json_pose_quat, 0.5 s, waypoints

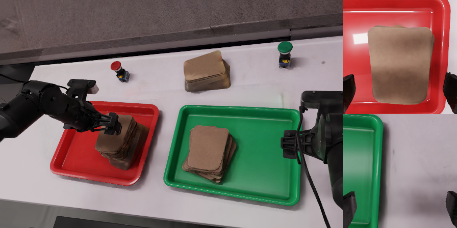R 257 -301 130, 35 -1 -93, -4 -100 0, 99. L 303 221 136, 19 -1 -98, -11 -99 -2, 99. Camera 10 -212 716, 46 34 -82, 14 -94 -31
{"right": {"position": [0.257, -0.301, 0.130], "rotation": [0.004, 0.983, -0.022, 0.180], "gripper": 0.099}, "left": {"position": [0.303, 0.221, 0.136], "rotation": [0.003, -0.994, 0.058, -0.094], "gripper": 0.099}}

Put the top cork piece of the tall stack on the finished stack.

{"right": {"gripper": 0.100}, "left": {"position": [0.305, 0.220, 0.124], "rotation": [-0.001, -0.995, 0.049, -0.084], "gripper": 0.100}}
